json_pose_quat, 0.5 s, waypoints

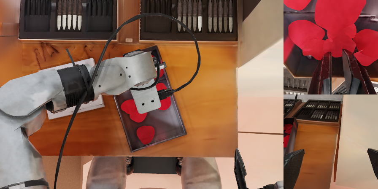R 119 -199 121, 94 15 -31, 15 -99 -2, 82. L 291 40 26, 21 6 -98, -33 95 -1, 11. Camera 160 8 709, 10 3 -99, 2 -100 -2
{"right": {"position": [0.119, -0.199, 0.121], "rotation": [0.054, -0.806, -0.053, -0.587], "gripper": 0.082}, "left": {"position": [0.291, 0.040, 0.026], "rotation": [0.110, -0.165, 0.980, 0.015], "gripper": 0.011}}

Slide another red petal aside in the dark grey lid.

{"left": {"position": [0.245, 0.028, 0.029], "rotation": [0.044, -0.164, 0.986, 0.006], "gripper": 0.010}}
